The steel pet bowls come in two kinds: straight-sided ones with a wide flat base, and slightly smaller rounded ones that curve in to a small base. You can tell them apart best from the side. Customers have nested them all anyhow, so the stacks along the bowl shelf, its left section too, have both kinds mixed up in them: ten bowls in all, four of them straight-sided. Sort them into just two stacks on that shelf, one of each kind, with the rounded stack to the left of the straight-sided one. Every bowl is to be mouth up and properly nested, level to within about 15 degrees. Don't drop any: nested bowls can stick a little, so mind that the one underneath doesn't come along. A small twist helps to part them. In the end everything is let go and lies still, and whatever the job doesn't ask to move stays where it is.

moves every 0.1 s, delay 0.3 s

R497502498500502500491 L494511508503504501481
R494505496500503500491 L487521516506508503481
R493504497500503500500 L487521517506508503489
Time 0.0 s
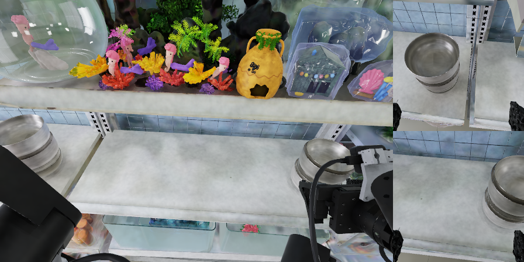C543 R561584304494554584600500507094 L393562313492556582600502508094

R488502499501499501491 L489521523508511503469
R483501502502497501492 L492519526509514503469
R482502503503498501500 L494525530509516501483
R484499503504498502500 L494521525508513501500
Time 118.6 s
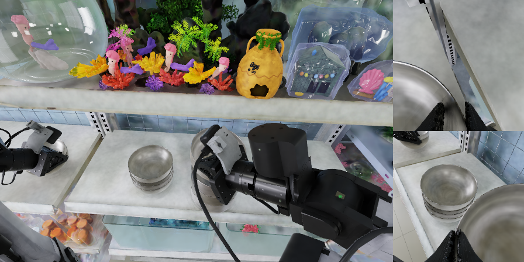C543 R498590318430545555558492581005 L395625349531571564590500456021

R504512498490502498497 L496489504
R505511498492503498497 L495489505
R505510498493502499497 L496491504
R505510499493503499497 L498494502
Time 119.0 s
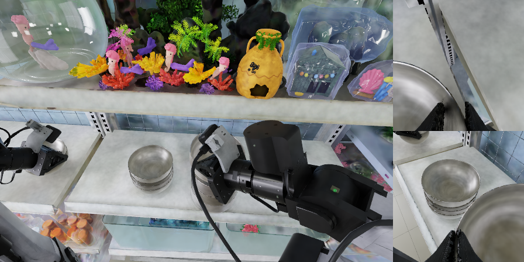C543 R498591318430548553558495581004 L395624349531571563590499456021

R505511499493503499497 L500498500
R504510498494502499497
R504509498495502499497
R504508498495502499497
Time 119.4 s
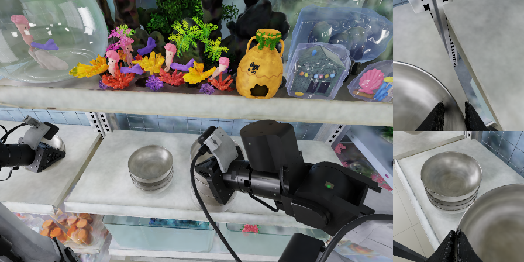C543 R498594318431552550558499581004 L394622350530570564590501456021

R504508497495502499497
R504508497495502499497
R504507497496502499497
R504507498496502499497
R504506498497501499497
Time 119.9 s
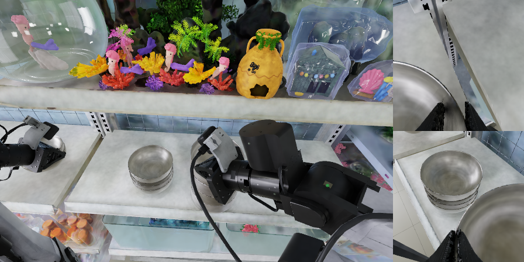C543 R498594318431553550559499581004 L394622350531570564590501456020

R503507498497501499497
R502506498
R501504499
R501503500
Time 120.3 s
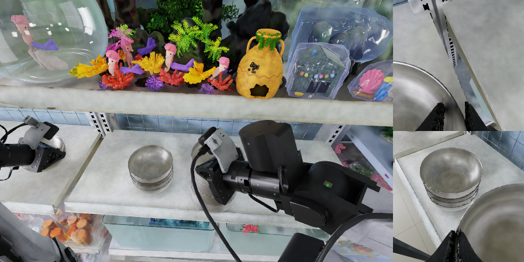C543 R499595318432554549560502580004 L394622350531570564590501456020

R501503500
R501503500
R501503500
R501503500
R501503500
R501503499
R501503499
R501503500
R500502500
R500502500
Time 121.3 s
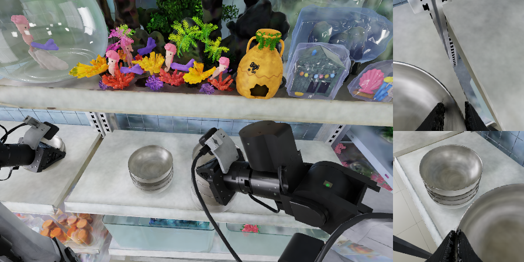C543 R499596317432555549560503580004 L394622350531570564590501456020

R500501500500500499531 L509490499503502500490
R500500499500500499531 L518480497506503501490
R500499500500500499520 L530473493508504502490
L541474489508505501490
L538485490505504499490
R505493496 L537491490505503498490
R510489492 L538494489504502498490
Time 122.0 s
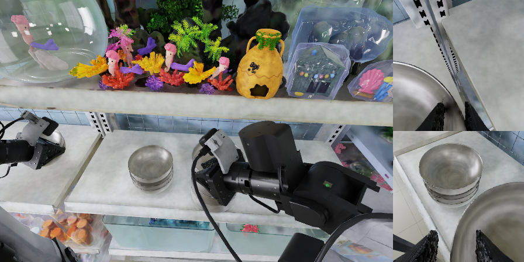C543 R499596317432555549560503580034 L396616350530568567589506455020

R512487491 L535495489504502498490
R514482490 L536491491506503499490
R516479489 L536491492507503500490
R514478489 L534495492506502500490
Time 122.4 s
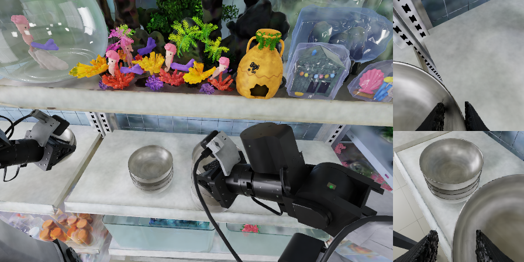C543 R501597316433557548560503580034 L410609346533563570586511450020

R514478490503501501500 L535493492506502500490
R515479491503502500500 L534492493507502500490
R514482493503503500500 L530494495506501500490
R519483497504507500508 L530494495507501500490
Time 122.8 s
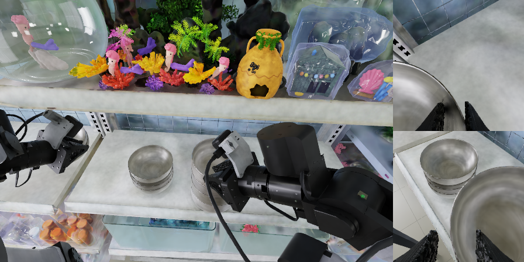C543 R505593313434556550562503579034 L420605343536559573583516446020

R524484500504511500508 L531494495507501501490
R524485502504512500505 L526496496506500502490
R532486505504517500506 L526494496506501503490
R541489506504521500506 L525494497506501503490
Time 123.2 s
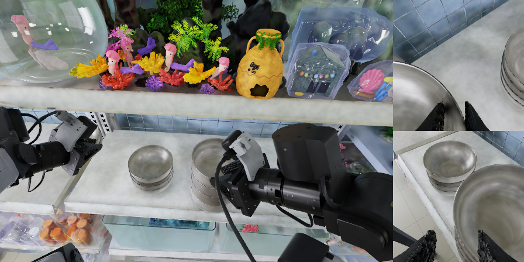C543 R510590310434555552563502578039 L434600340541552575579522442020

R535490506503519501500 L517499499504499503490
R537494507503520500506 L504504503502497502490
R539498507502521500506 L492507507501493502490
R545499513504526500509 L490509508500493502490
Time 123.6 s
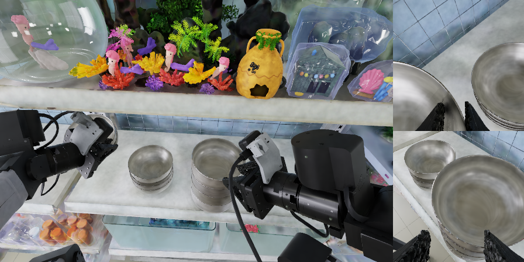C543 R517589311441554560571500570047 L445596337546547575574527438020

R542502515505525500506 L491509507500494502490
R533507521506520499500 L490508507500494502490
R529509528507518499500 L492506506501495502490
R519501526509512500500 L494504506501496502490
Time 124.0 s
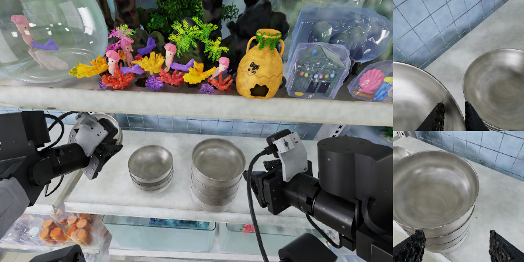C543 R531589315461551576589500545057 L448595336548546575572528437020

R513498529511509501500 L496501504
R511499533512509501500 L498500503
R513504536510510501500
R511499530509509501500
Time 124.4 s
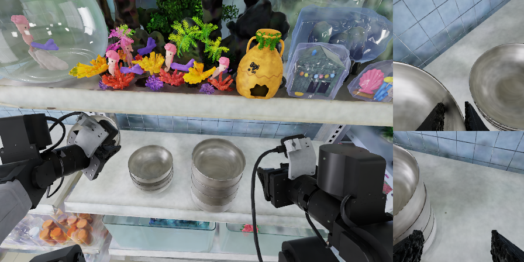C543 R542596321480552583597499524058 L446597338543547577575530440020

R512497525508509501500
R511496519507508501500
R511500516504508501500
R510502514503508500500
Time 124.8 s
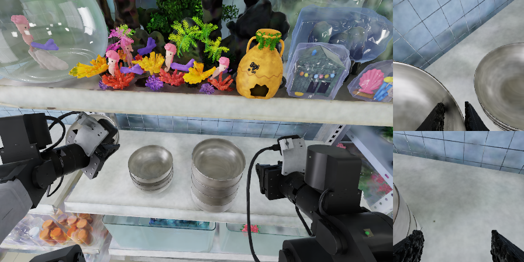C543 R544602328485552584598499518058 L446597338542546578575530442020

R509500512503507500500
R508499511503506500500
R507498510503506500500
R507499510503505500500
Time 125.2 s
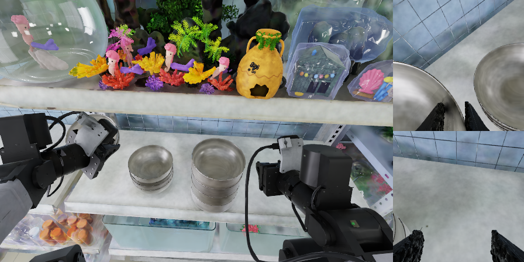C543 R546606331489552585599500513058 L446597338542546578575530441020

R507500509503506500500
R507498509503505500500
R506495508504505500500
R505493507504504500500
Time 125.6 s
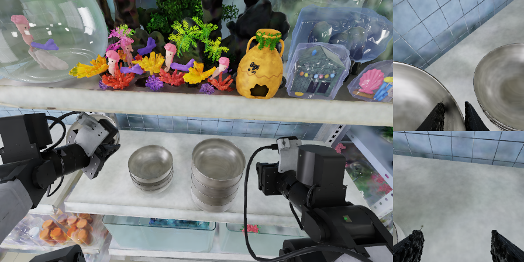C543 R546608333491553584599500510058 L446597338542546578575530441020

R505492507504504500500
R504492506504503500500
R504492506504503500500
R504492506504503500500
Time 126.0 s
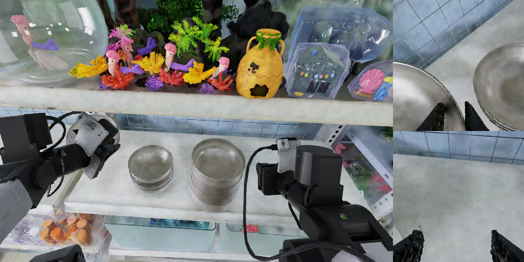C543 R547610333492554584600500509058 L446597338542546578575530441020

R504493505504503500500
R503495503502502499500
R502497502
hold
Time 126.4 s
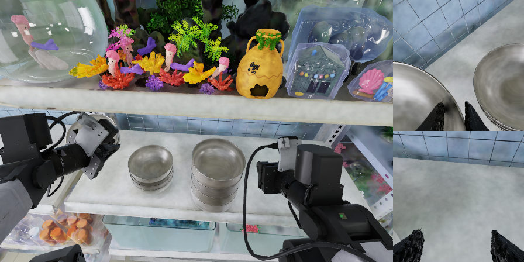C543 R547609334493552585600500507058 L446597338542546578575530441020

hold
hold
hold
L513497497501501501490
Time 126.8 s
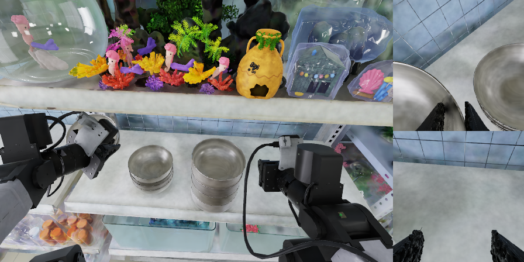C543 R548608335495551586600500505058 L446597338542546578575530441020

L526495494501501503490
L536492493502499504490
L534488494503495504490
L524490498502491504490
L520495502500487502490
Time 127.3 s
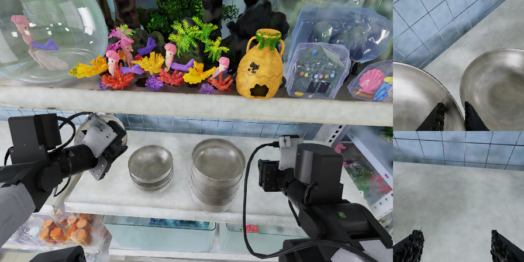C543 R548608335495551586600500505058 L453597337546547575571531437020

L520496506499485500490
L512493508501485499490
L508491512501483495490
L507487516501482492490
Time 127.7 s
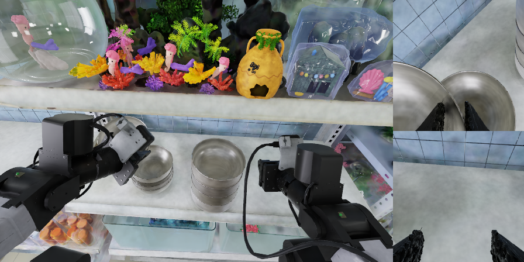C543 R548608335495551586600500505058 L469596332548550572566533433020

L508485517502483489490
L510484516502485488490
L505480517503485487490
L504480516503486487490
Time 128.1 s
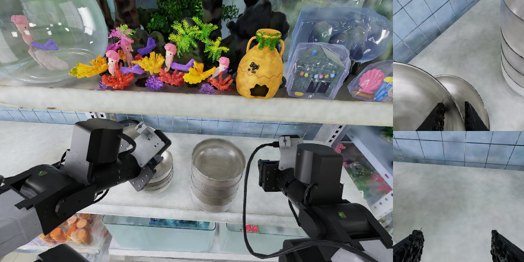C543 R548608335495551586600500505058 L476600331545555570570527434020

L503481516503487488490
L503482516503488488490
L502483515503489489490
L501483515503489489490
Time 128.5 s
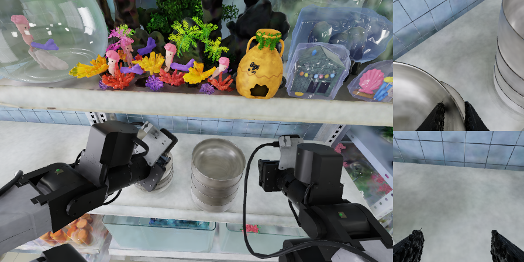C543 R548608335495551586600500505058 L479601332544555571577517439020

L500484514504490490490
L499486514503490490490
L498488513503491493490
L498492512502492495490
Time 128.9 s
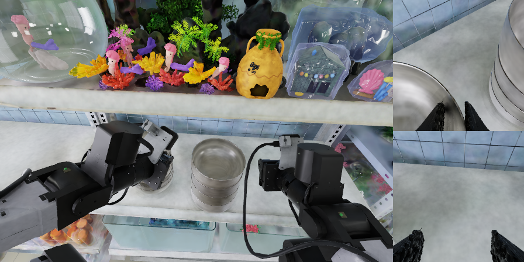C543 R548607335495551586600500505058 L481602333544555571582508443020

L497494511502493497490
L497494510502494499490
L496494510503494500490
L496495510502494500490
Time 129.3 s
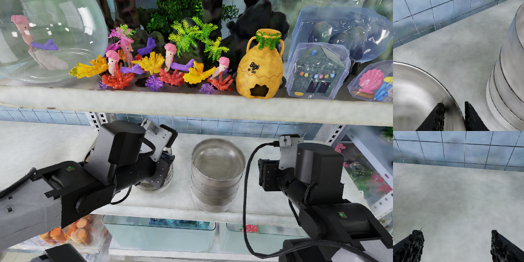C543 R548607335495551586600500505058 L482602333544555571584503446020

L496496510501495501490
L496496509500495502490
L496497509499495503490
L496496509498495503490
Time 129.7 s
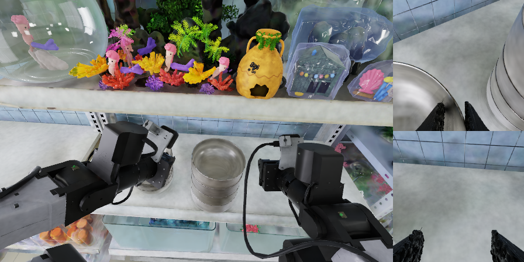C543 R548607335495551586600500505058 L482604334543557570585502447020

L496497509496495504490
L495499508495495505490
L494499507496495505490
L494497506498495503490
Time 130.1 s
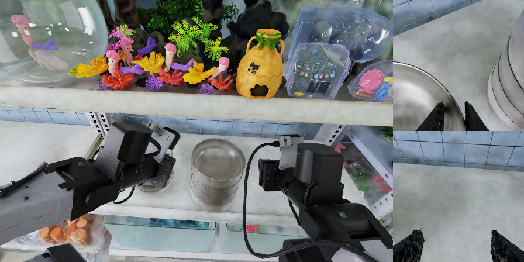C543 R548607335495551586600500505058 L482607334541561568585502447020

L493496505499495502490
L493496505500495502490
L493495505500495502490
L493495505500495502490
